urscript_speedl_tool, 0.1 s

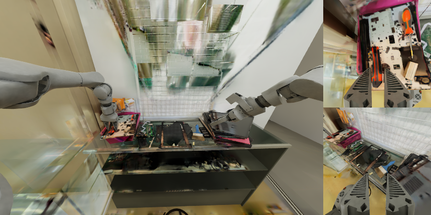R 345 341 501, -39 77 50, 79 1 61, 67. L -391 441 574, -18 96 20, 98 17 7, 47. Base. Camera 572, -1 41 91, 100 2 0

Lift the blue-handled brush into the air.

speedl(in_tool([0.004, 0.005, -0.002, 0.00, 0.00, 0.00]), a=5) # right
rq_move(128) # right
speedl(in_tool([0.014, -0.013, -0.032, 0.02, 0.03, 0.01]), a=5) # left
rq_move(152) # left
set_base([0.000, 0.000, 0.00])
